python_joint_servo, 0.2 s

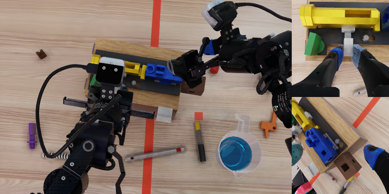R joints 42 31 -40 68 74 18 -63, 372 -65 179, 22 65 -73, 56 -69 -45, 91. L joints -2 -10 29 107 -4 24 62, 310 68 145, 65 -8 -76, -11 -99 1, 12. Camera 128 1 819, 24 1 -97, 6 -100 0
right.servo_j([0.735, 0.548, -0.697, 1.195, 1.283, 0.320, -1.099])
right.gripper.move(0.091)
left.servo_j([-0.040, -0.170, 0.502, 1.864, -0.075, 0.412, 1.085])
left.gripper.move(0.012)

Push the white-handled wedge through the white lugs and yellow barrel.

right.gripper.move(0.092)
left.servo_j([-0.063, -0.157, 0.505, 1.848, -0.071, 0.417, 1.101])
left.gripper.move(0.000)
